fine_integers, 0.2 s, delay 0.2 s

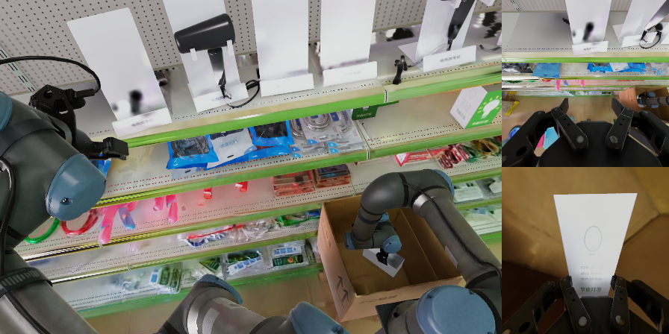R 394 -554 -614, -34 -24 -91, 58 -81 0, 67. L 378 358 437, 50 1 -87, 1 -100 0, 88. Camera -84 46 914, 62 0 -79, -13 -99 -10
39418,-55442,-61361,28073,8975,-6113,6669,37772,35850,43656,-30352,-218,-8043,8759

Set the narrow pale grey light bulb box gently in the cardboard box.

39460,-55356,-62389,28071,8988,-6132,2637,37772,35851,43657,-30351,-218,-8043,8760
